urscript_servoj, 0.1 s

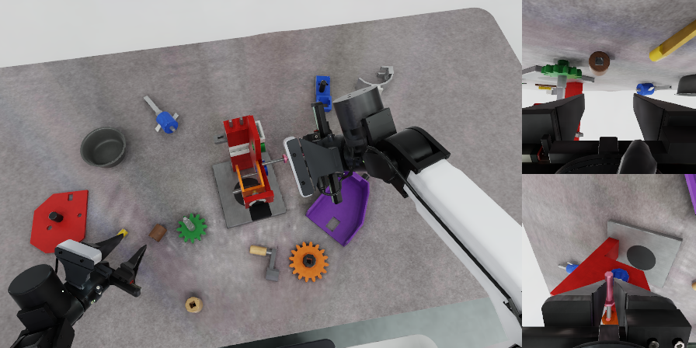R joints 17 102 88 -42 -17 -80, 420 -115 184, 42 44 -79, -86 -9 -51, 8. L joints 7 82 24 19 37 23, 336 236 67, 69 -52 -50, 58 81 -5, 51. Camera 162 1 748, 38 -6 -92, -16 -99 0
servoj([0.3015, 1.7830, 1.5414, -0.7415, -0.2922, -1.3920]) # right
rq_move(234) # right
servoj([0.1200, 1.4234, 0.4237, 0.3373, 0.6388, 0.4077]) # left
rq_move(113) # left

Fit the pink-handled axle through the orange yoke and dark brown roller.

rq_move(255) # right
servoj([0.0984, 1.4881, 0.4166, 0.4055, 0.6513, 0.4479]) # left
rq_move(114) # left
